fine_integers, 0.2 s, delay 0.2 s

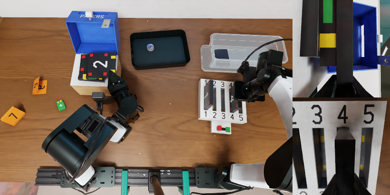R 306 -326 100, 16 -3 -99, -10 -100 1, 14. L 368 166 153, 90 44 0, 0 0 100, 14. Camera 62 33 786, 32 0 -95, 1 -100 0
30619,-32592,10016,31086,-1532,2493,1377,36766,16636,15303,9594,15367,15374,1386

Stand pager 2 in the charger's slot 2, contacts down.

30559,-32516,9888,31166,-1547,2513,2397,36564,15702,16882,9566,15389,15392,488
